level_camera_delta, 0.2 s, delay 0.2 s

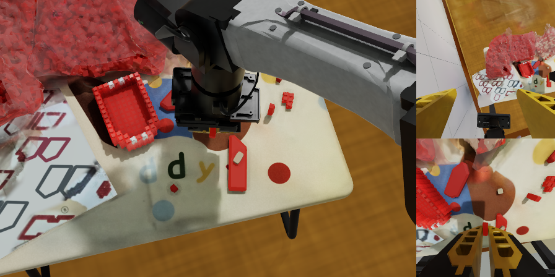R 14 651 298, -2 100 1, 100 2 -3, 6. L -356 388 273, -3 87 48, 100 1 3, 94. Camera 703, 1 92 39, 100 -1 0

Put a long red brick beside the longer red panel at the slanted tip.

R501518492498501497495 L500500500
